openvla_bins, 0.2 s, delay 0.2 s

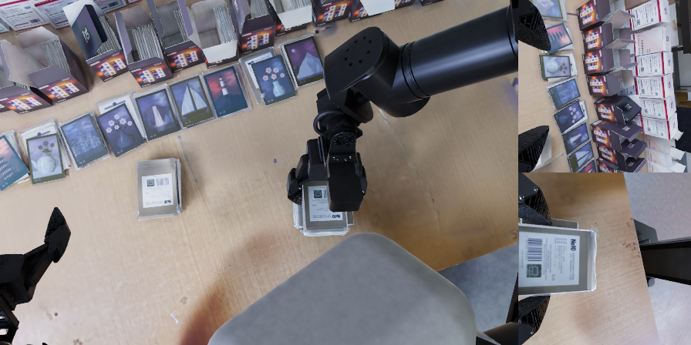R 122 58 937, 1 58 82, -100 4 -2, 83. L -369 55 787, -7 -69 72, 100 -7 3, 92. Camera 1020, 0 -16 -99

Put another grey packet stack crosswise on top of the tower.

128 128 129 128 128 128 182 128 128 128 128 128 128 255
